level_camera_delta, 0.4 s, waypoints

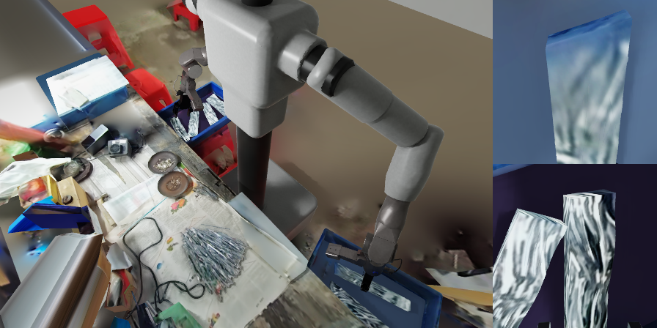R -311 931 1005, -29 95 -12, -83 -32 -47, 57. L 426 1025 245, 17 98 -10, 48 0 88, 32. Camera 892, 0 80 60, 100 0 0

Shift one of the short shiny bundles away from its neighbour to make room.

R500501500500500500499 L503432498500500499468
